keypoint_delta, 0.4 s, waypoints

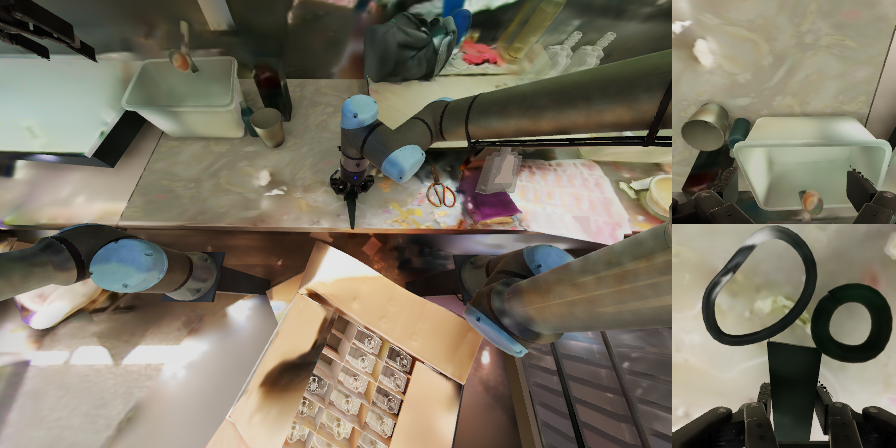R 48 574 342, 1 100 -4, 100 0 9, 39. L -527 214 452, 1 87 50, -100 -1 3, 88. Camera 648, -1 92 38, 100 1 0

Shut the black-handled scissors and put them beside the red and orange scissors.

R520505513516500516481500489
